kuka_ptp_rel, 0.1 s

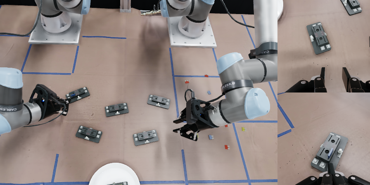R joints 80 -55 95 -87 -72 -162, 469 -239 20, -60 42 -68, 57 82 0, 0. L joints -81 -118 -98 -66 61 109, 604 206 81, -10 -51 -85, -99 13 4, 32. Camera 871 14 798, -50 6 -86, 2 100 6

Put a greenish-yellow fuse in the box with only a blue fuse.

R: GRIP(0.4)
L: PTP_REL {A1 1.21, A2 -0.67, A3 -0.21, A4 -0.54, A5 -1.56, A6 1.21}
L: GRIP(31.7)
